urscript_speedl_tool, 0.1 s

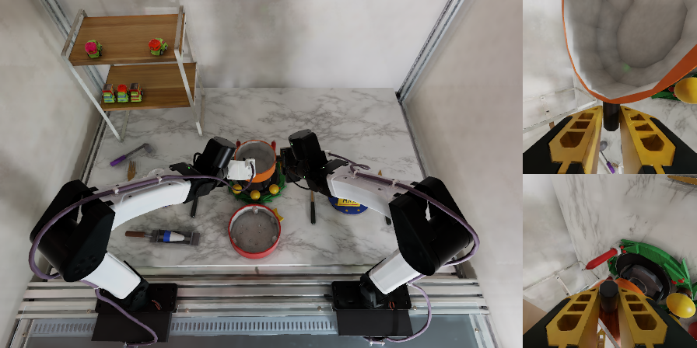R 75 737 483, -33 68 65, 6 71 -71, 18. L -96 734 467, 15 69 70, 6 71 -71, 18. Camera 850, 1 86 50, 100 -1 0

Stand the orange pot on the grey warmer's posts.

speedl(in_tool([0.007, -0.008, 0.005, 0.00, 0.00, 0.00]), a=5) # right
rq_move(255) # right
speedl(in_tool([0.002, -0.007, 0.010, 0.00, 0.00, 0.00]), a=5) # left
rq_move(255) # left
